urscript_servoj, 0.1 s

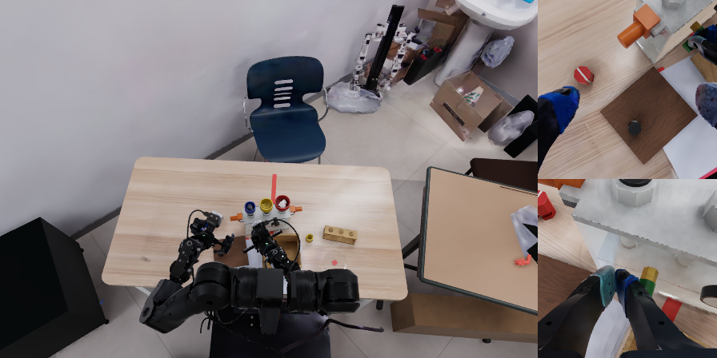R joints 7 1 -46 70 8 -13 -17, 301 85 91, 70 45 -55, 54 -84 0, 0. L joints 23 -48 -3 112 -43 -13 37, 268 202 174, 63 -33 -71, -46 -89 0, 93. Camera -176 15 1324, 50 2 -86, 4 -100 1
servoj([0.1267, 0.0228, -0.7946, 1.2192, 0.1321, -0.2206, -0.2880]) # right
rq_move(255) # right
servoj([0.4082, -0.8302, -0.0596, 1.9566, -0.7494, -0.2314, 0.6470]) # left
rq_move(0) # left

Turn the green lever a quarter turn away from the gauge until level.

servoj([0.1213, 0.0339, -0.7958, 1.2480, 0.1319, -0.2177, -0.3180]) # right
